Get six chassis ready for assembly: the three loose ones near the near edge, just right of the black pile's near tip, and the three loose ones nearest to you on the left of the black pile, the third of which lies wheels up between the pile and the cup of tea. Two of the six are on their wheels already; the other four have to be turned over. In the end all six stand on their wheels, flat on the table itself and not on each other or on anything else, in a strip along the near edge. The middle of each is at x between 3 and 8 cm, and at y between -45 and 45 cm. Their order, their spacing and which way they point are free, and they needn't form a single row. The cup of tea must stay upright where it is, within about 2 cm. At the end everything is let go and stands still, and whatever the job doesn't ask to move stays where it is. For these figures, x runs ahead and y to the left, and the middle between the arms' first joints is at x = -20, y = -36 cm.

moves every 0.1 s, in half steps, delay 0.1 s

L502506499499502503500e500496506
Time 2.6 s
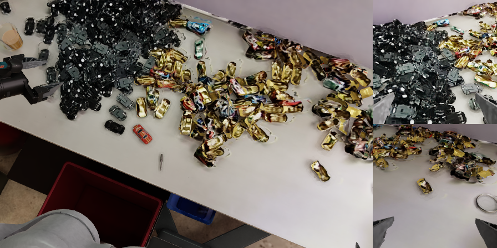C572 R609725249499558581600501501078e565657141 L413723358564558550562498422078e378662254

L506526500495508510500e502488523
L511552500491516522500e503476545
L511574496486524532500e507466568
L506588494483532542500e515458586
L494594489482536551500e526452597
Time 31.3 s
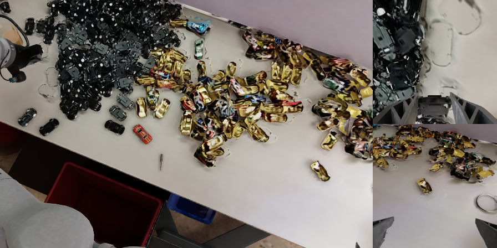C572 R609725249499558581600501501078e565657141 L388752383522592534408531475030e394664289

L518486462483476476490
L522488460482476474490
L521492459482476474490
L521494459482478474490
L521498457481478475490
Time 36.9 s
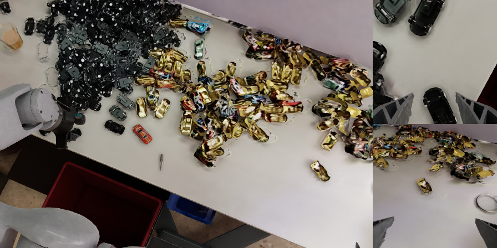C572 R609725249499558581600501501078e565657141 L422759331513599510499510401041e383646274

L562500519503534516500
L562500519503532516500
L564500518503532516500
L564500518504532518500
L564500520504532518500
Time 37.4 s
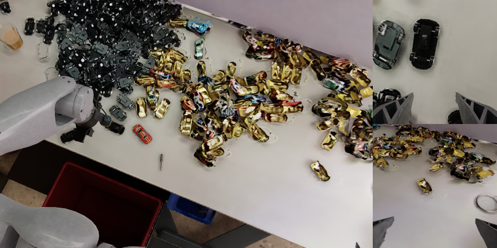C572 R609725249499558581600501501078e565657141 L434759335497599511467510406041e387661279

L563502516502534516500
L558502514501532515500
L541502509501520508500
L525502504501510504500
L514502504499506504500
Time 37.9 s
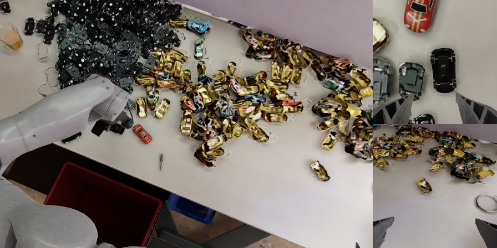C572 R609725249499558581600501501078e565657141 L444759339488598515447506415041e394672286

L515502501499508504500
L516502503501508504500
L513502502499508504500
L515502501499508504500
L516502503501508504500
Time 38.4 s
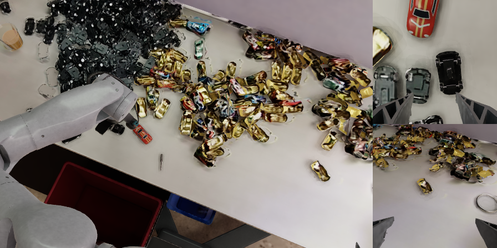C572 R609725249499558581600501501078e565657141 L447759340485598516441504419041e396673288

L515502501499508504500e512494517
L513502502499508504500e513492519
L513500506502508506500
L515500505501508504500
L515502501499510504500
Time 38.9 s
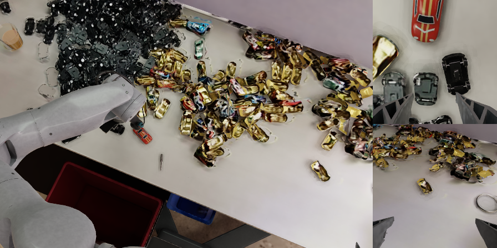C572 R609725249499558581600501501078e565657141 L450760341482597517436502423041e399674291

L514502504499508504500
L515502501499508504500
L509500501e508492512
L506502498e503490509
hold
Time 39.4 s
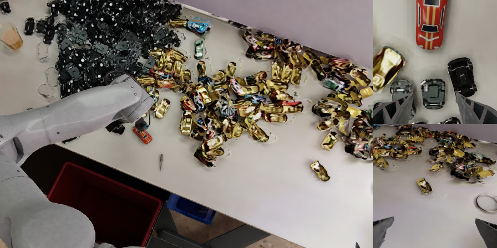C572 R609725249499558581600501501078e565657141 L452760341480596518432500427041e402674293

hold
hold
hold
L499510503510498509500
L498520505520498521500
L503528497519500525500
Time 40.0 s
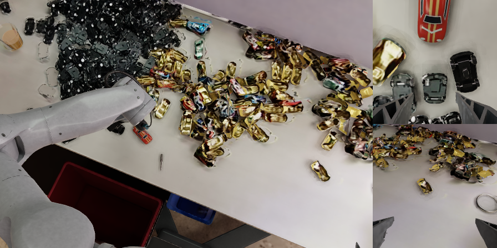C572 R609725249499558581600501501078e565657141 L451761343472592526433501426041e404675295

L503528497519500523500
L502530499511500513500e531504521
L500534500e519496517
L493522509
L495520504
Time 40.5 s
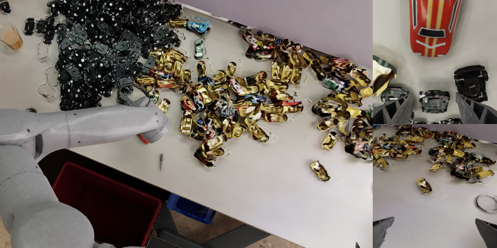C572 R609725249499558581600501501078e565657141 L450768343463586534433500425041e410678298

L500512500500500500494
L501506497498500501494
hold
hold
hold
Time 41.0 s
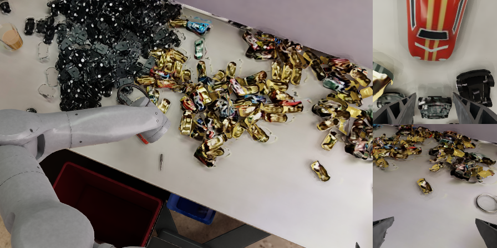C572 R609725249499558581600501501078e565657141 L450770344462586533434500425035e411679298

hold
L501500497500500500484
L502500499500500500484
L502500499500500500490
L500500500500500500491
L500500500500500500491
L503484497
L506468494
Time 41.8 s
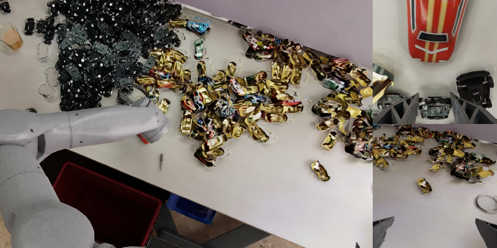C572 R609725249499558581600501501078e565657141 L451769343462587533434499425030e409677298

L506454498498494484490e470458500
L504448501493488468490e449446486
L496442501494484464490
L503446490494484464490
L507454478492484465490
